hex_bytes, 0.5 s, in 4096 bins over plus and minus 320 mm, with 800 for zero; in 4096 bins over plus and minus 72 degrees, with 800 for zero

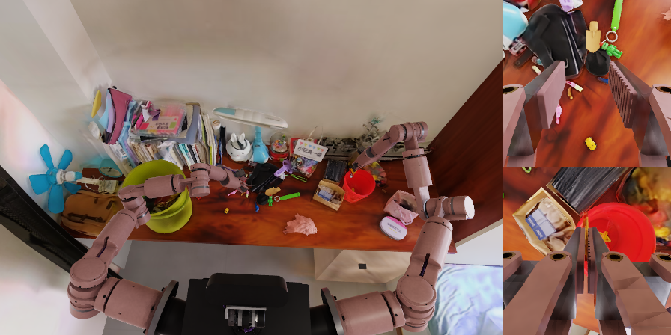R 442 1060 656, -7 98 20, 93 -1 38, 2. L -26 1092 605, 46 84 29, 44 7 -89, 37. Camera 1301, 0 85 53, 100 0 0

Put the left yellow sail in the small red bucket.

659947B5B6B3709881FFF80080080080080080089C
